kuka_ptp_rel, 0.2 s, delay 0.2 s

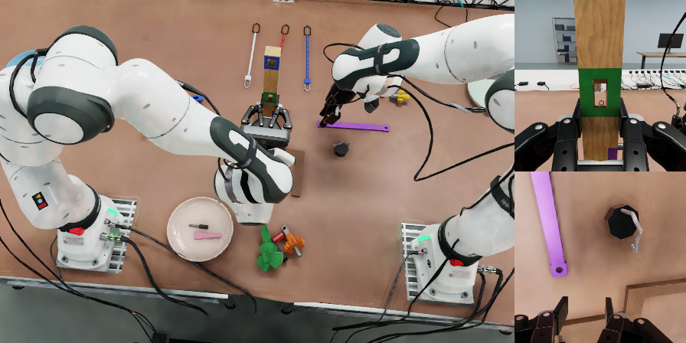R joints 33 14 6 -133 35 144 105, 372 -156 90, -20 30 -93, -97 7 23, 45. L joints -52 23 -35 -131 105 81 -150, 310 21 270, 100 -5 4, -5 -100 1, 37. Camera -283 21 1153, 39 2 -92, 8 -100 1

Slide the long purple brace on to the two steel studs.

R: PTP_REL {A1 0.73, A2 -1.12, A3 -1.86, A4 -1.81, A5 -7.31, A6 1.75, A7 3.63}
R: GRIP(44.3)
L: GRIP(0.0)
